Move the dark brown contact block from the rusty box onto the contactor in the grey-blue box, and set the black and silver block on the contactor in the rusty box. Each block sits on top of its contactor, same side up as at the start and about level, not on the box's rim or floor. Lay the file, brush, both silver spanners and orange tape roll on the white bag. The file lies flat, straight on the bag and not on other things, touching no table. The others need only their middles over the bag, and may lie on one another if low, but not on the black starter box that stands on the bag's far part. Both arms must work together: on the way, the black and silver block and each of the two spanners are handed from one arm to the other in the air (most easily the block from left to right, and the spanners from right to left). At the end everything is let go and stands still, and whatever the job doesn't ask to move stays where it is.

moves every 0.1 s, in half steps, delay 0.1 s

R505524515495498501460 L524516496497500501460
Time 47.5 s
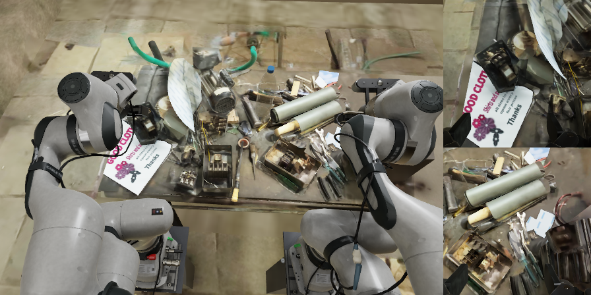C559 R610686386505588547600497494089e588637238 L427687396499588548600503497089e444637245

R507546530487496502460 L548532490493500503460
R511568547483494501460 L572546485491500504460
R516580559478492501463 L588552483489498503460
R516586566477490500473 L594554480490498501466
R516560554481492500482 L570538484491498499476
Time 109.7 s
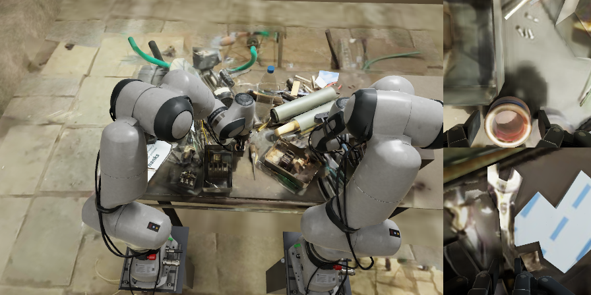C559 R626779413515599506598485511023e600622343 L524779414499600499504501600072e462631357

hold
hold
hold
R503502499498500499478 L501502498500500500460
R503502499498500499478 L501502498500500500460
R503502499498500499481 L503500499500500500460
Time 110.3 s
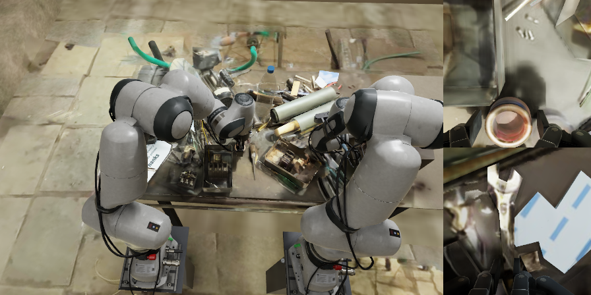C559 R626779414515599506598484511016e600623344 L524779414499600500504501600064e462631357

R501500498498500499487 L503500499500500500460
R501500498498500499488 L503500499500500500460
R501500498498500499488 L503500499500500500460
L503500499500500500460
hold
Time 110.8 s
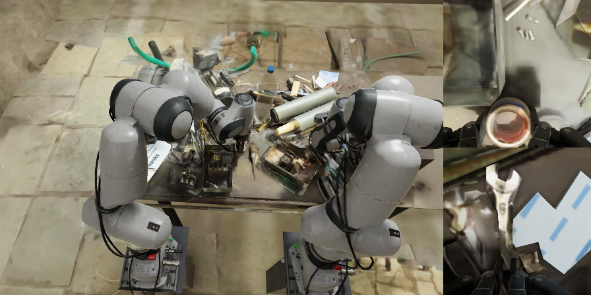C559 R626779414515599507598484511013e600623344 L524779414499600500504501600052e461630357

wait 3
R499490497 L500474500500510500490
R498480499 L501448498500522500490
R492472493499500497490 L499420497500532500490
R486464484499500495490 L491400495499538502490
R483458478500500493490 L486398492498536503490
R477450472501500491490 L481396489498538503490
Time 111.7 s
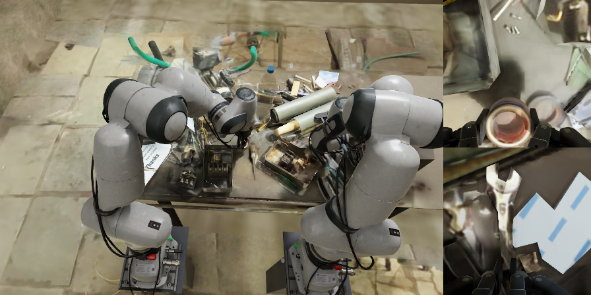C559 R626779414517598506598483511013e600622343 L526769415500600501519499598052e459627353

R473444463501502491490 L481398486496540502490
R475444461501502494490 L482414484495536501490
R470420465 L473428483496536500490
R466400468 L464440483496536500490
R465382469 L457448483496538500490
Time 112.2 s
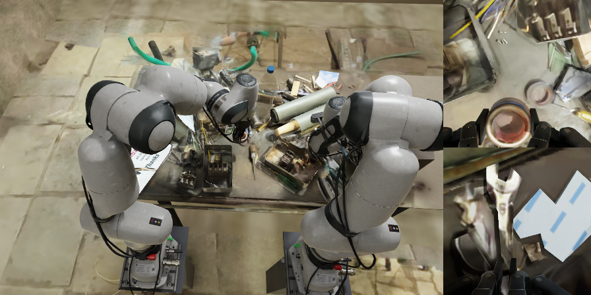C559 R624774412522597506597478511013e596619339 L523753414499600502541499591052e454619343

R454374472502496501490 L442458483496538500490
R441374474502492504490 L435466484497538501490
R431380475501490505490 L428474484497538501490
R419394479502480508490 L417482482497538501490
R412406484504472509490 L411488481496538500490
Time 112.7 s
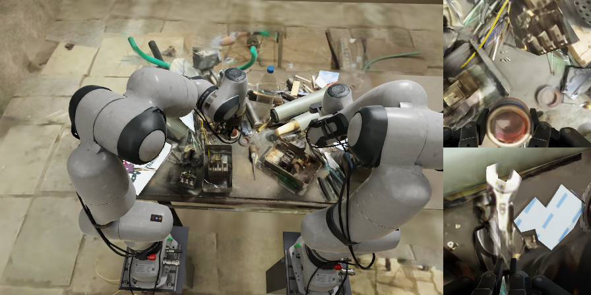C559 R618756413523597509596476513013e594613324 L513747413498600502562500579052e451615335

R410418487503466511490 L410494483497538498490
R405428487503462511490 L409496484497538498490
R403432486503462511490 L410496487499538497490
R402436487503462511490 L413496489500538496490
R400442484503460511490 L412496491503538495490
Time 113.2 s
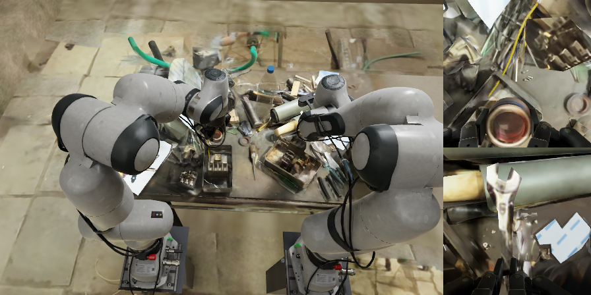C559 R603745416517597515593479530013e592610313 L496747411497600499578503562052e448612327

R397448481502460513490 L409496492503540495490
R400456479502462513490 L415496493502538497490
R398464475500462512490 L415496493502538497490
R396470474500460512490 L414496495500538496490
R399474474500460512490 L419498495501538494490
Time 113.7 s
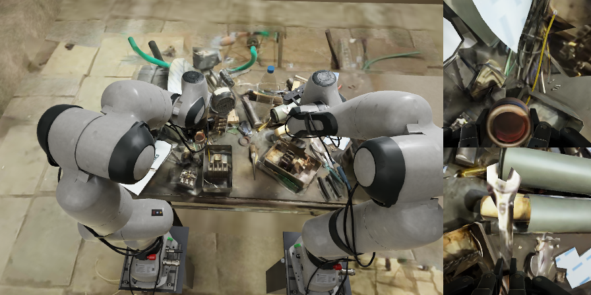C559 R586739418508598520585483550013e591609308 L478748409497600500591503542052e446610320

R397478473502460513490 L418498497501538494490
R397480473502462513490 L418500497501538494490
R393482475503462514490 L419500495503538495490
R392482477503462514490 L424502498503538495490
R390482480503460514490 L428504498503538495490
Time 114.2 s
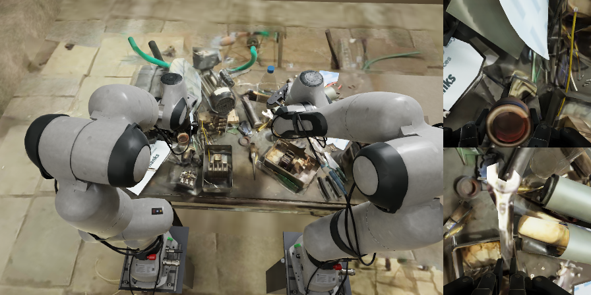C559 R568738416498598519573488567013e590609308 L461748408497600500598502519052e444609316

R393484484505460515490 L430506500500538496490
R392484488505460515490 L428514503500530496490
R392486493503462514490 L423522507500524496490
R392488497503462514490 L418528511502520497490
R392490500502462513490 L421546515502514497490
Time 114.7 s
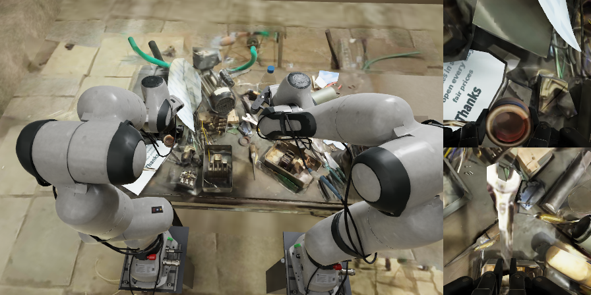C559 R549738413488598518557492582013e588609308 L447750407499600501600501500052e442609316

R394492501502462513490 L424560521501510498490
R397494500502464513490 L427574524498506499490
R418492499501470510490 L446566523
R416492500500470512490 L457572525
R409490499498468511490 L463578529
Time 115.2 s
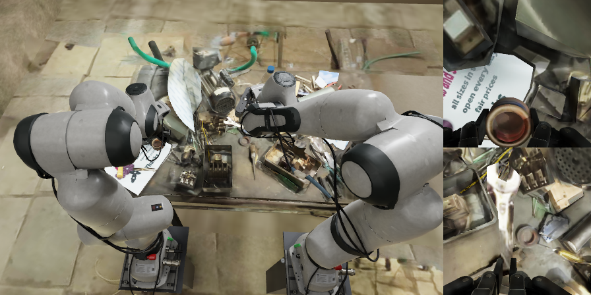C559 R532738413480597515540494592013e584610313 L433759408499600501600501497052e438610324

R397490496497464512490 L464584532
R420490493497472510490 L472568530
R423490493495474511490 L481562528
R429488494495474511490 L489552526
R430486492495474511490 L492546525
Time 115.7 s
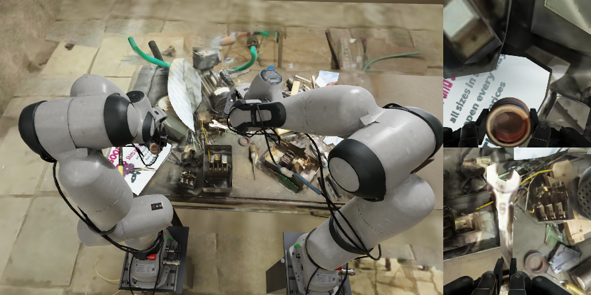C559 R519739413474596510525496597013e579611318 L429769409499600501600501496052e434614334

R432484492497476510490 L493542524
R449486492497482510490 L494532522
R454486491497484510490 L494528522
R460486492497486510490 L494524522
R463484492498486508490 L495522520
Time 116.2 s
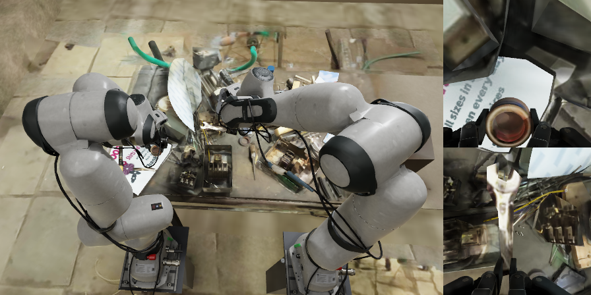C559 R510739413471596506515498599013e576613321 L429774409500600501600500495052e432616339

R463482492498486508490 L495522520
R464482490498488508490 L496522518
R465482488495488509490 L496520518
R465484488495488509490 L496516518
R470484488498490508490 L496514518
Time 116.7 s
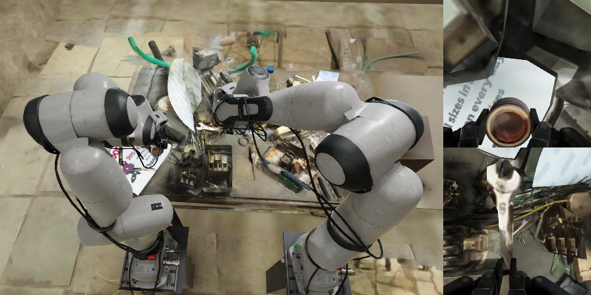C559 R506739413470595504510499599013e575614323 L429775409500600501600500494052e432616341

R476484490498492508490 L495512520
R480484490498492508490 L496512518
R485482491498494508490 L496514518
R485482491498494508490 L496514518
R486480489498494508490 L496514518
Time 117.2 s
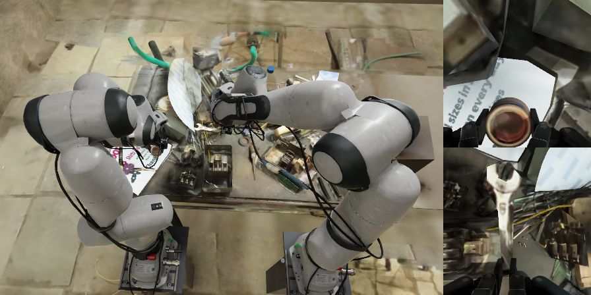C559 R505739413470595503508499600013e574614324 L429775409500600501600500494052e432617341

R487480490499494506490 L496514518
R487480490499496506490 L496512518
R488482488499496506490 L497512517
R488482488499496506490 L500510512
R488482488499496506490 L502508508
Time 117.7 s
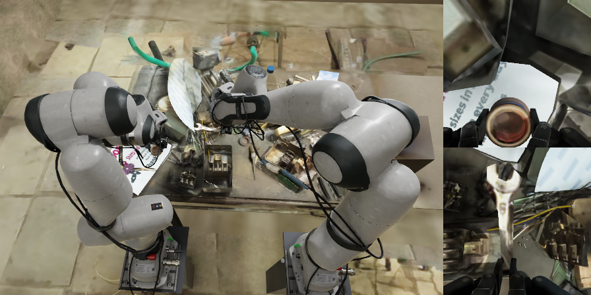C559 R504739413470595503508499600013e574614324 L428776411500600501600500495052e431617343

R488482488499496506490 L501504505
R488482488499496506490 L501502505
R490482489499496506490 L501502505
R494484491499496506490 L501502505
R500486493 L501502505
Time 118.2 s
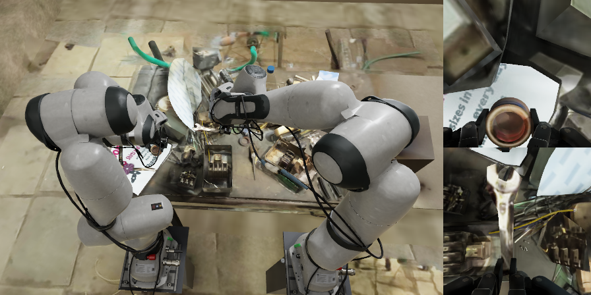C559 R503739412468595502507500600013e574614323 L428777411500600501600500495052e431618343

R503488495 L502502504
R505490496 L502502504
R505490496 L502502504
R505490496
R505490496
R505490496
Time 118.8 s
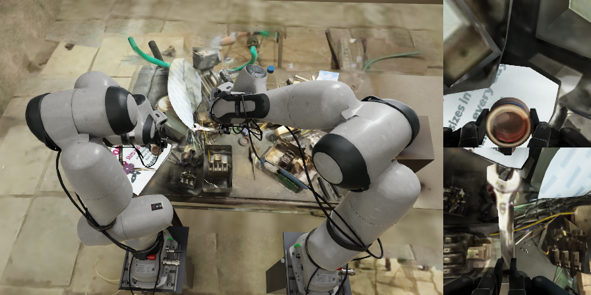C559 R502738412467594502506500600013e574614323 L428777411500600501600500495052e431618343

R505490496
R505492496
R505496496
R505500496
R503504495
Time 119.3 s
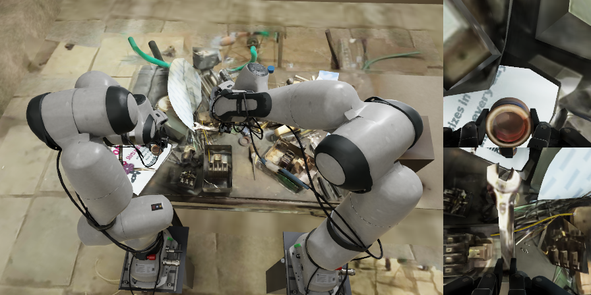C559 R502736412466594502506500600013e574614323 L428777412500600501600500495052e431618344

R503506495
R502506497
R501504498
hold
hold
L498500499500500500516
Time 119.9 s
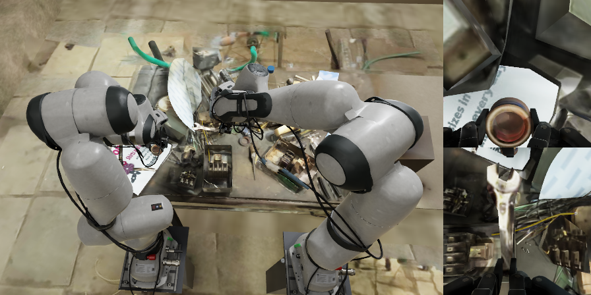C559 R503737411466594501506501600013e575614322 L428777412500600501600501495052e431618344

L498500499500500500516
L498500499500500500516
L500500500500500500510
hold
hold
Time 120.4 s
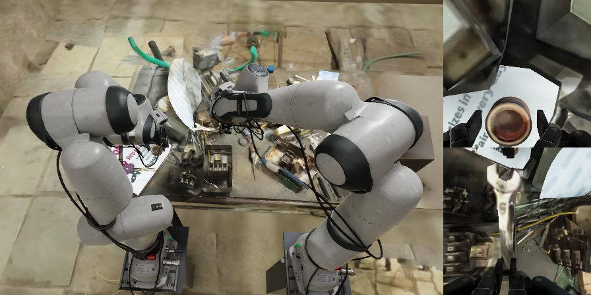C559 R503737411467594501506501600013e575614322 L428777412499600501600501495069e431618343

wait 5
L501468498
L501436498
L508408495498488499500
L515386490494476499500
L523384486492462498500
L528390482489454498500
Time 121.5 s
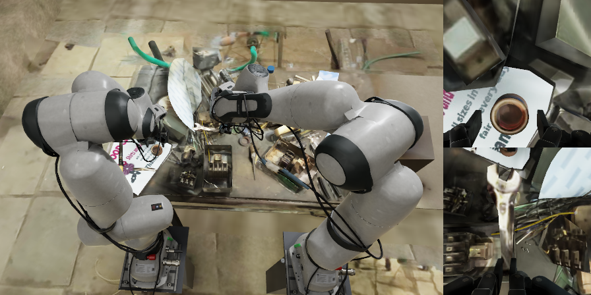C559 R503737411467594502506500600013e575614322 L428768413499600500600501502069e433615337

L537400478489448495500
L546408479487446494500
L555414482488444493500
L563418485488444493500
L566426488489444491500
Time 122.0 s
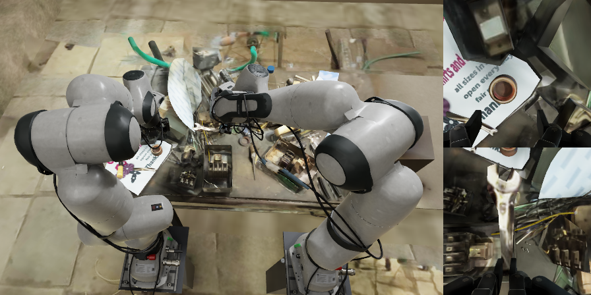C559 R503737411467594502506500600013e575614322 L433752412500600493594502533069e437611325

L566432488489444491500
L565438490488444488500
L566440491488444488500
L570440493489444487500
L574440494490446485500
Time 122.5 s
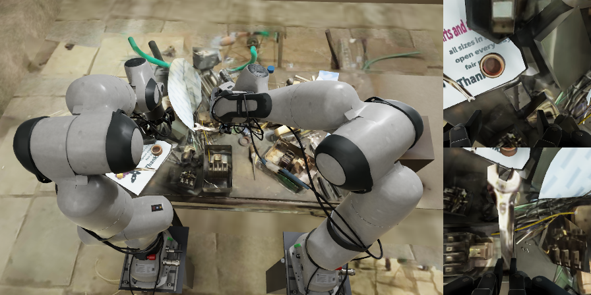C559 R503737411467594502506500600013e575614322 L443742412507599489577502564069e440610319

L579438494492446486500
L579438494492446486500
L580436495493446484500
L580436495493446484500
L579436494493446484500
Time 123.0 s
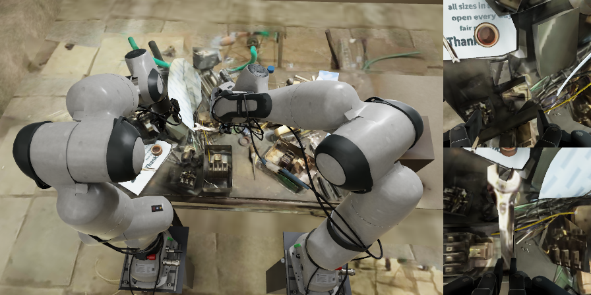C559 R503737411467594502506500600013e575614322 L454733413517598489551501586069e441609315

L579438494496446484500
L577446493496446484500
L575454492496446484500
L577480489497458486500
L573502484499472490500
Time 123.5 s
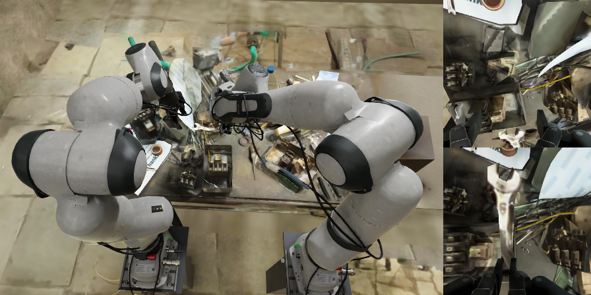C559 R503737411467594502506500600013e574614322 L466725415527596494519501598069e443609310

L569518483500484493500
L556522485503490495500
L542526488503494495500
L530526493503496495500
L525526494503496495500
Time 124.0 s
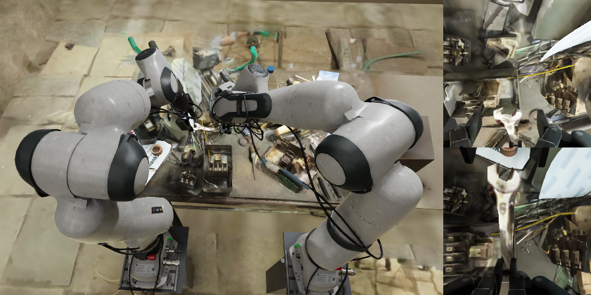C559 R503737411467594502506500600013e574614322 L475727413529595495511502599069e444609309

L523526497
L524524496
L521518496
L519518495
L518518497
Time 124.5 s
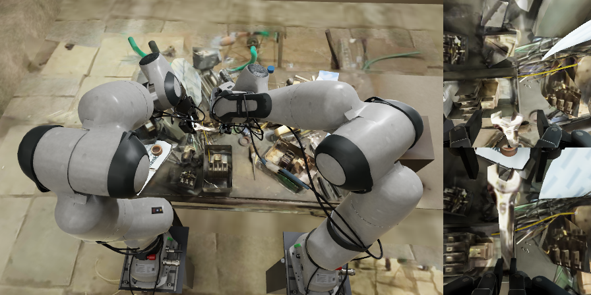C559 R503737411467594502506500600013e574614322 L477730413530595496510501600069e444609311

L516518496
L516514496
L515510495
L512506496
L512504496
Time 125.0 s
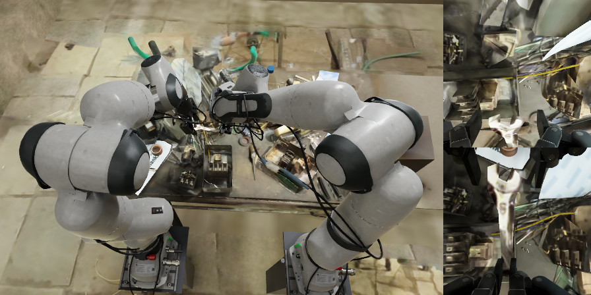C559 R503737411467594502506500600013e574614322 L478732413530595496510501600069e444609312

L512504496
L512504496
L512504496
L510502495
L505502496
hold
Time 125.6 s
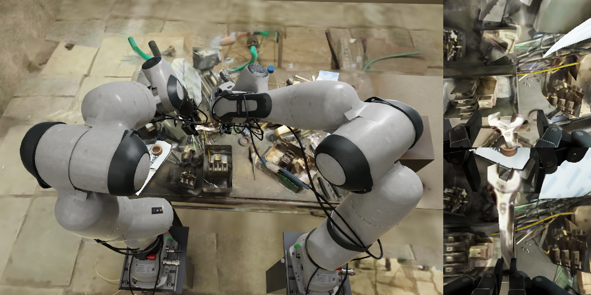C559 R503737411467594502506500600013e574614322 L480733413531595497508501600069e445609312

L498496499
L498496499
L498496499
L498496499
L498496499
L497496498
L497496498
L497496498
L497496498
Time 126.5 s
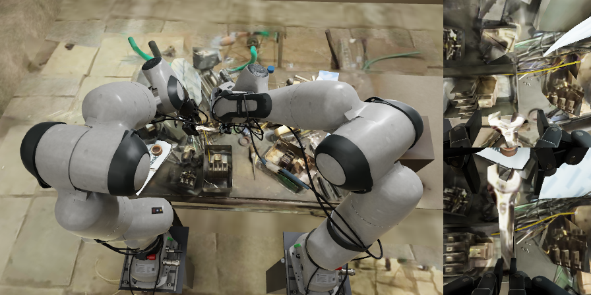C559 R503737411467594502506500600013e574614322 L480733412532595497508501600069e445609312

L497496498
L497496498
L497498498
L497498498
hold
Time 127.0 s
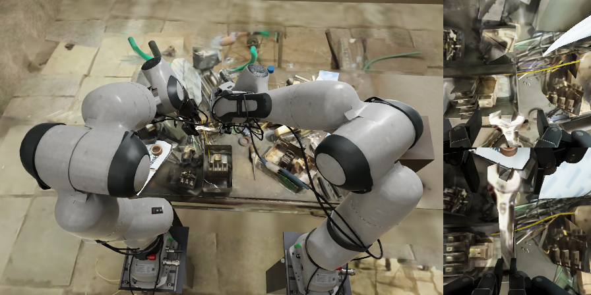C559 R503737411467594502506500600013e574614322 L480733412532595497509500600069e445609311

hold
hold
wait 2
L497502501497500501460
L499502502497500501460
L500502500497500501460
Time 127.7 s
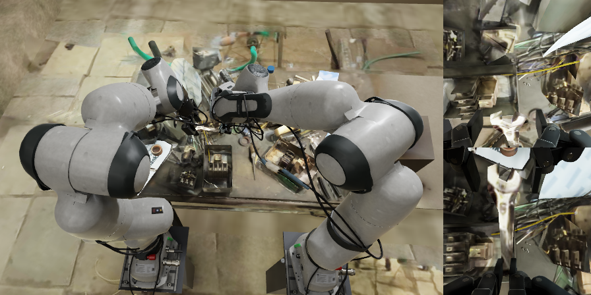C559 R503737411467594502506500600013e574614322 L480732412532595497509500600061e445609311

L500502500497500501460
L500502500497500501460
L501502498497500501461
L501502498497500501461
L501502498497500501461
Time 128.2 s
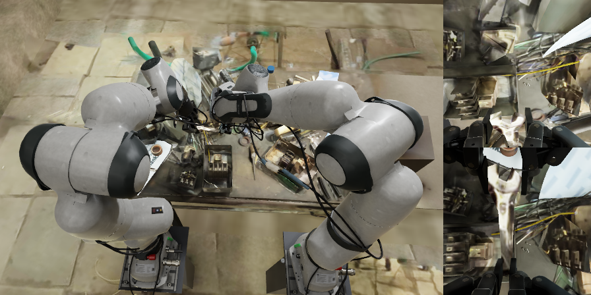C559 R503737411467594502506500600013e574614322 L479732412532595498509500600040e445609311

L501502498
L501502498
L501502498
L501502498
L501500498
L501500498
L502500501
L502500501
R502498501500500500540
R502498501500500500540
R502498501500500500540
R500500500498500499540 L500500504
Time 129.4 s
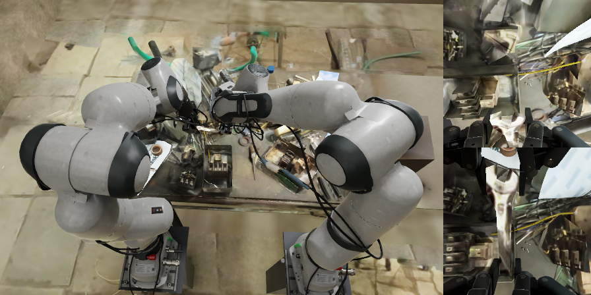C559 R503737411466594502506500600027e575614322 L480733412532595497509501600040e445609311

R501502498498500499537 L499498506
R499504497498500499528 L499498506
R499504497498500499519 L500498507
R499504497498500499510 L500498507
R499504497 L500496507
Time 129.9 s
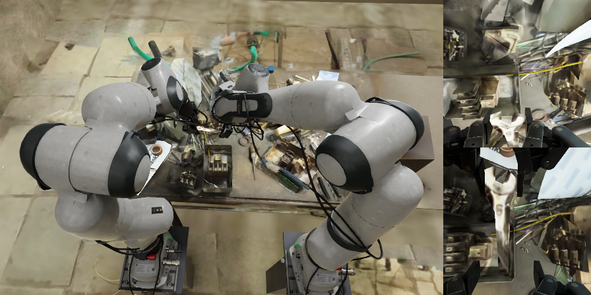C559 R503737412466594502506500600068e575613322 L480733411532595496509501600040e445609311

R499504497 L500496507
R499504497 L500496507
R501504498 L500496507
L500496507
L500496507
L500498504
hold
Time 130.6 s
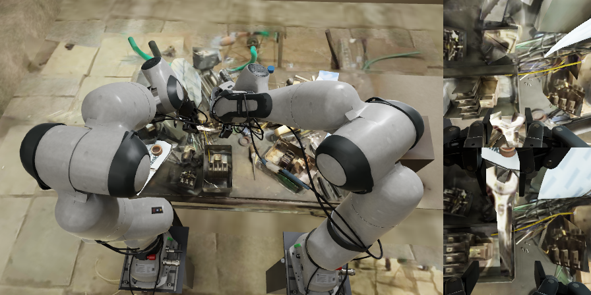C559 R503737411466594502506500600068e575613322 L480733412531595497509501600040e445609311

R523482497
R543460495
R544458497
R568460492500504496500 L481500500
R585470486501508491500 L460500501
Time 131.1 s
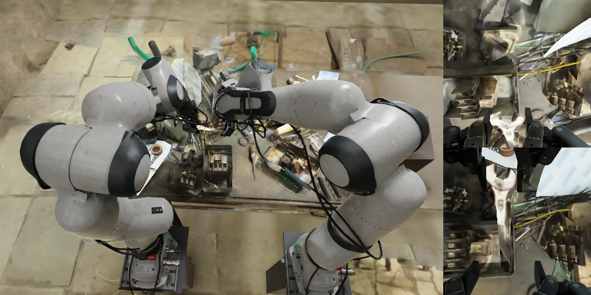C559 R506734412466594502507501600068e577613320 L480733412531595496509501600040e445609312

R603480481500512488500 L442500502
R587486480499510490500 L448500501
R590490480497510489500 L436502494502504497490
R592494479498512487500 L426506488503504495490
R601498480499514486500 L412508484502504492490
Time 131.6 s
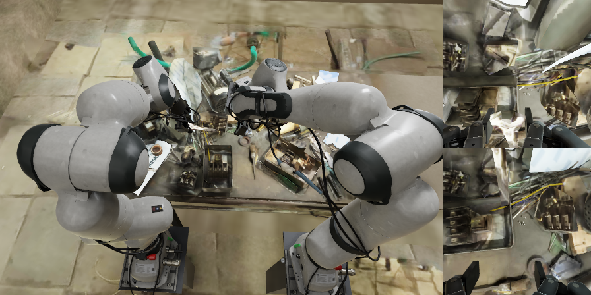C559 R520731411471596503514501599068e582611315 L471733413531595496507502600040e444609312

R587498480500512488500 L423510481504504493490
R590498480497512489500 L422512474502504492490
R592496479497514489500 L424516468503504490490
R603498481497516486500 L418518462503504488490
R585496484498512487500 L432514466505502489490
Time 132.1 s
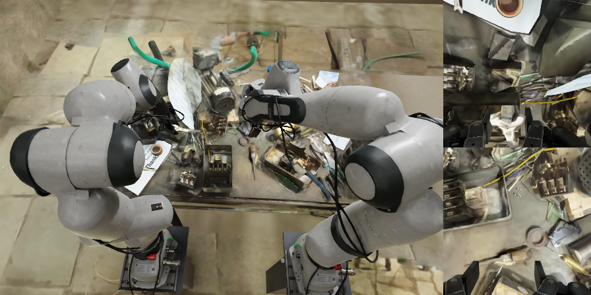C559 R536733410478598504523501597068e586609310 L456735411535594496507502600040e441609313

R588496483497512489500 L432516466503502488490
R589496481497514489500 L434518467504502486490
R600498481498516487500 L426520467505502484490
R585496484499512490500 L439520473504502486490
R586496482497514489500 L438526474504502486490
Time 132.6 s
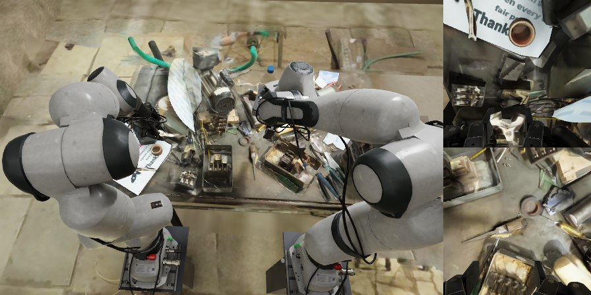C559 R552734408485599504532501595068e590609307 L440738407540592495506502600040e438609313

R589496481497514489500 L438530474504502486490
R599496480497516486500 L431536475503502483490
R583496483497512489500 L444530480504502486490
R580496483497512489500 L444536485504502486490
R579496485497512489500 L442542491504502486490
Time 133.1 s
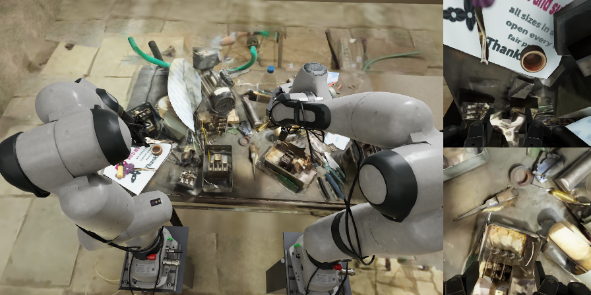C559 R567735406492600503541501591068e592609304 L427743402545589495505503600040e434610318

R585496484496514488500 L437548492505502484490
R570494484496510491500 L448542497504502486490
R558498486498508492500 L452552499505502484490
R547500489498506492500 L454558502505502484490
R542504488498506492500 L451568503506502483490
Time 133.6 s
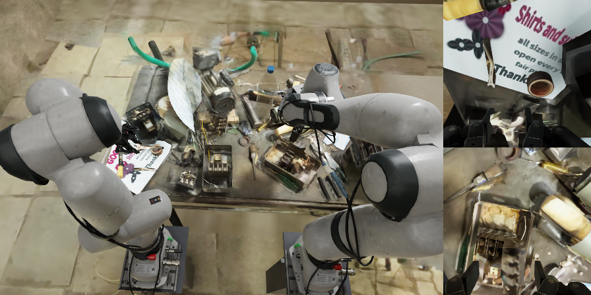C559 R579736405497600501548501588068e593609303 L416751399550586495504503600040e427612326

R534502490499504495500 L464556506505500484490
R526504492 L471564508506500487490
R519504495 L484562511506500490490
R516506496 L490562513508500491490
R514506499 L490558513509500494490
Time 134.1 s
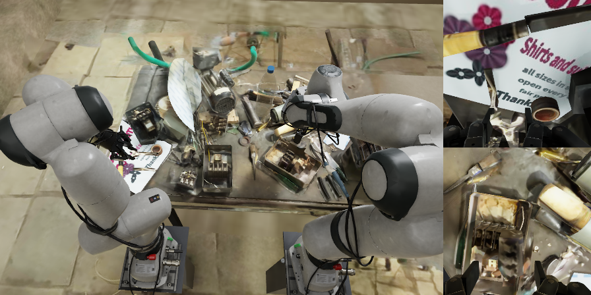C559 R583737404498600500550501586068e593609302 L409763397555583494505504600040e419617337

R513504501 L490544513509500496490
R512502503 L492536514508500498490
R512502503 L494530513510498499490
R511502505 L497528512510498499490
R510502503 L500526512510498499490
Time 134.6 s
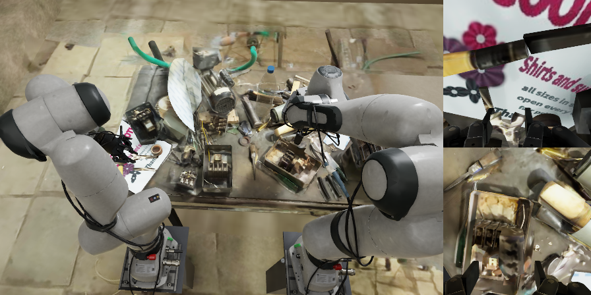C559 R583738403498600500550501586068e593609302 L407770397557582493505505600040e415621343

R507500504 L500526512510498499490
R507500504 L500520512509498501490
R507500504 L500520512509500501490
R507500504 L501520510509500501490
R507500504 L503518511510500499490
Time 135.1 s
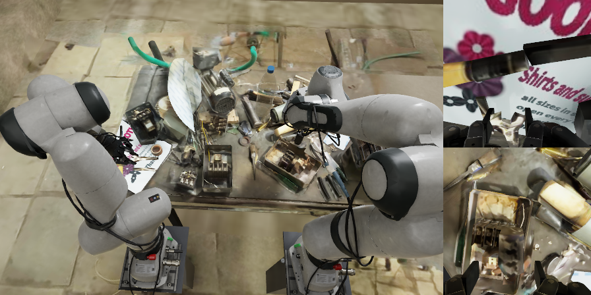C559 R584738403499600500550501586068e593609302 L407774397557582493505505600040e414623345

R504500505 L503514511510498499490
R502500504 L503510511509498501490
L503506511509498501490
L503504511509498501490
L503502511509498501490
